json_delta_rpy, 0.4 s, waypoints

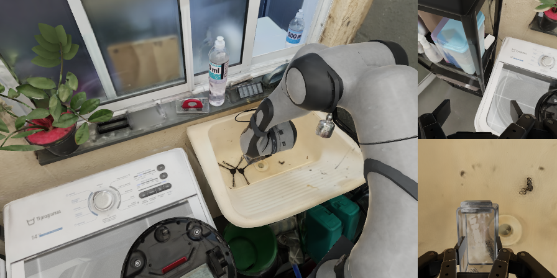R 502 -592 37, 9 -8 -99, -95 29 -11, 49. L 355 379 613, 52 -1 -86, -1 -100 1, 88. Camera 148 0 994, 46 -40 -79, -66 -75 0

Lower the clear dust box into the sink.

{"right": {"position": {"x": -1.5, "y": 0.6, "z": 0.9}, "rotation": {"roll": 0.1, "pitch": 0.3, "yaw": 0.1}, "grip": 0.17}}
